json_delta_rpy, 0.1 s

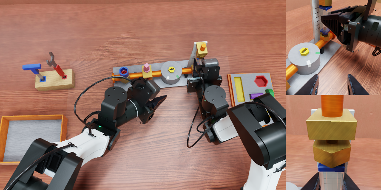R 434 -137 109, 99 7 -13, 7 -100 2, 22. L 323 -1 126, 52 -78 -35, -82 -57 7, 32. Camera 37 41 896, 35 1 -94, -3 -100 -2

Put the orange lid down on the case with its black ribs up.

{"right": {"grip": 0.00}, "left": {"grip": 0.33}}
